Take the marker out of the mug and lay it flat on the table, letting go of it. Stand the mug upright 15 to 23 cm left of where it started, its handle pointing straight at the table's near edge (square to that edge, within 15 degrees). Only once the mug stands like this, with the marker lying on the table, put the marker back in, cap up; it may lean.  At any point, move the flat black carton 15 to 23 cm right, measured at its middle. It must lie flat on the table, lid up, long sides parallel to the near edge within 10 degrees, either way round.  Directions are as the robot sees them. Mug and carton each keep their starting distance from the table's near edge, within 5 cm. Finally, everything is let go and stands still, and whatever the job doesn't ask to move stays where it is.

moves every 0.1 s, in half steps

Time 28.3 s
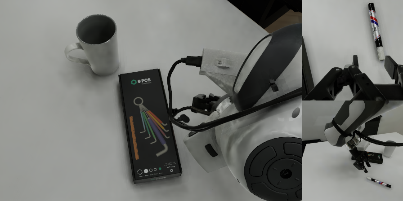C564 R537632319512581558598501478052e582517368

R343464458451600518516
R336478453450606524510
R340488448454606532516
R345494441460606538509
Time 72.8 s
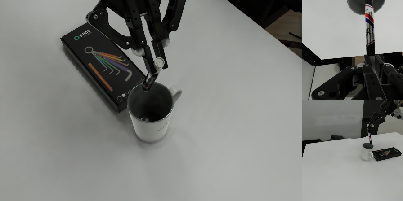C564 R503580304528576442590500544014e565477413

R510478480489496494490
R516474485493496495490
R519474490493498495490
R515476495495498496490
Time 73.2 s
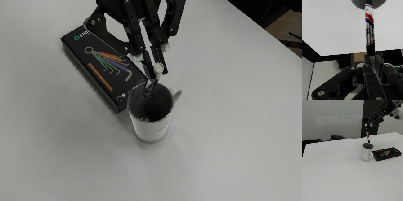C564 R504579301530575441589501546013e563478412

R513482500
R507486505
R506490507
R504494506
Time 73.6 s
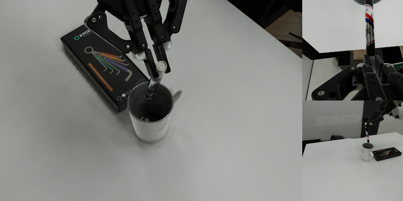C564 R504577301531573440589500546013e563478413

R504496506
R505500504
R507502505
R504504506
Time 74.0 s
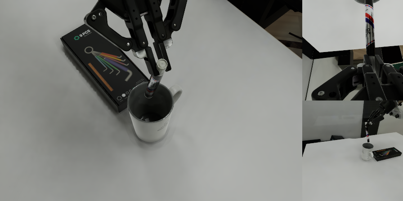C564 R505577301531573440589500546013e564477413

R504504506
R501502503
hold
hold
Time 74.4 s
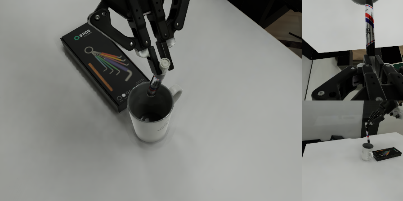C564 R506577301532573440589500546013e564477413

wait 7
R497528501
R497554503
R497586503
R494612500
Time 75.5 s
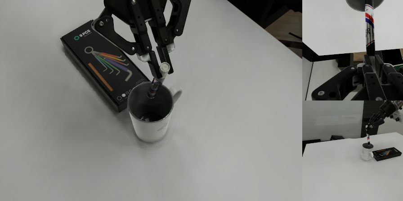C564 R506583303531574440589500546013e563478413

R491626496
R489632494
R491618490
R492602486
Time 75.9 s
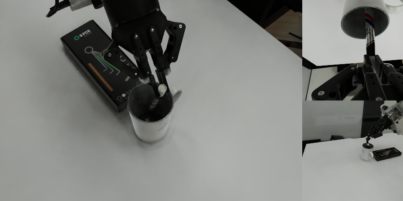C564 R506601305531574441589499546013e557485410

R490576481
R490556477
R488534474
R489522472
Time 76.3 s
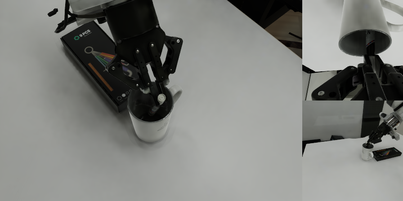C564 R506609306531575441589499546013e554489408

R491514473
R491512473
R492510476496500500527
R492512476496500499527
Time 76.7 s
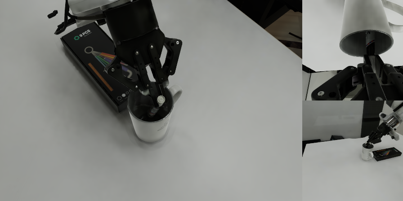C564 R506609305531574441589500546019e553489408

R491512478496500499526
R491512478496498499516
R493510480498498499506
R495508485
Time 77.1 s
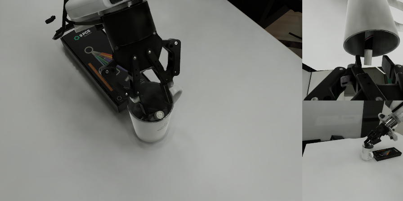C564 R505610303531573440589500546041e552491408

R498506493
hold
hold
R503496503
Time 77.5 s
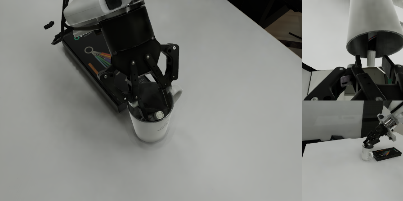C564 R504611302531573439589500546041e551493407

R502496505
R504498506
R504474506500500500507
R504450506500500500507
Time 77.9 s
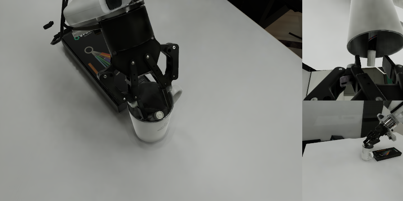C564 R504610302531573440589501546045e552492407

R500420511500500500515
R501398520501500498510
R501404526503502497512
R503422533504502495505
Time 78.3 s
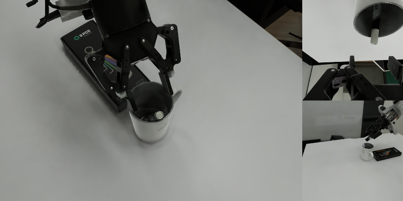C564 R502598301531573438588503547061e555487409

R508454535506504496500
R511480532506504496500
R515496529507502494500
R514500525505502493500
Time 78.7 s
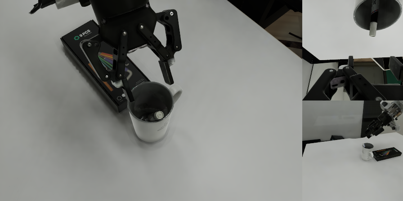C564 R502594302530573439588503547063e556485410

R512498524504502495500
R509496522504502495500
R507494520
R507492515
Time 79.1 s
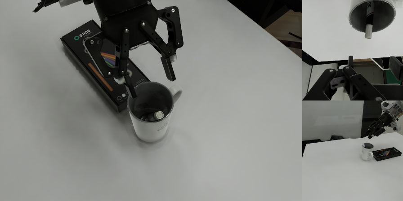C564 R503595304532573439588500547063e557484411

R505494508
R503496503
hold
hold
